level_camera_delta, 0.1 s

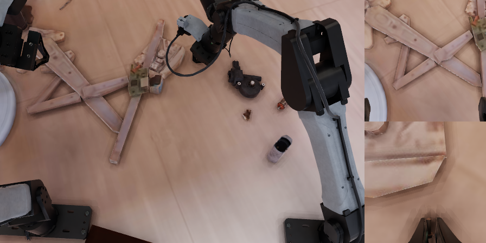R 46 695 586, -36 91 22, 55 2 84, 10. L -311 460 402, 11 87 48, 97 0 -23, 97. Camera 709, 0 88 48, 100 0 0

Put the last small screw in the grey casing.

R500497500501500500490 L500500500500500500501
